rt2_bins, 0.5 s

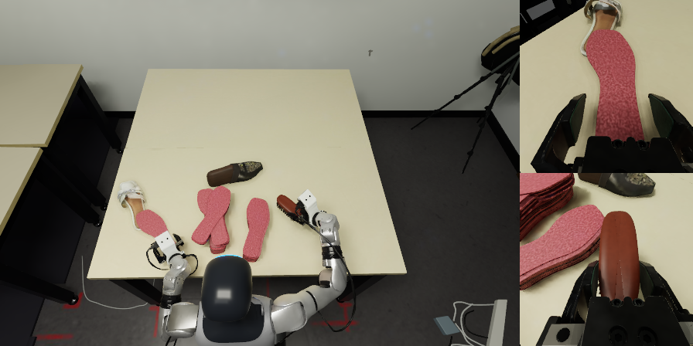R 374 -203 126, 59 56 -58, 68 -73 -1, 43. L 294 283 40, 72 53 -45, 58 -82 -4, 72. Camera -108 -47 1121, 55 -3 -84, -3 -100 2

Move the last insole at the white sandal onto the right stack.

0 128 128 128 128 128 128 178 129 128 112 126 131 130 30
